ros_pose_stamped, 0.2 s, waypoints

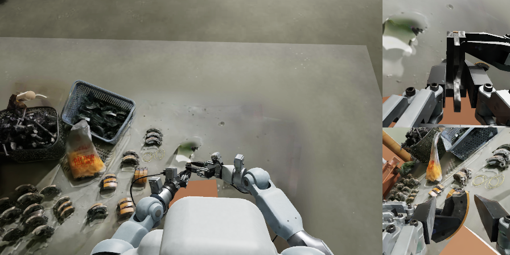R 429 56 215, 29 90 -33, 68 -43 -59, 46. L 409 65 197, 70 -44 -57, -14 -86 49, 19. Camera -1 30 1442, 45 2 -89, 3 -100 -1
right_pose: {position: {x: 0.4291, y: 0.0558, z: 0.2148}, orientation: {x: -0.781, y: -0.236, z: -0.327, w: 0.477}}
right_gripper: {position: 0.0457}
left_pose: {position: {x: 0.4095, y: 0.0647, z: 0.1966}, orientation: {x: 0.884, y: 0.033, z: 0.386, w: 0.261}}
left_gripper: {position: 0.0189}

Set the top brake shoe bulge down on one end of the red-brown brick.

right_pose: {position: {x: 0.4234, y: 0.0387, z: 0.2182}, orientation: {x: -0.782, y: -0.244, z: -0.327, w: 0.471}}
right_gripper: {position: 0.0456}
left_pose: {position: {x: 0.4095, y: 0.0647, z: 0.1966}, orientation: {x: 0.884, y: 0.033, z: 0.386, w: 0.262}}
left_gripper: {position: 0.0000}
